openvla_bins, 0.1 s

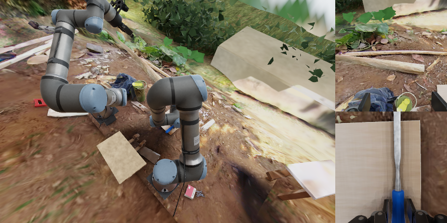R 43 116 1347, -5 58 81, 69 60 -39, 30. L -243 -484 1050, 35 17 92, 70 61 -38, 87. Camera 1264, 0 -51 -86

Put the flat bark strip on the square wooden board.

128 126 125 128 128 128 89 128 128 128 128 128 128 254
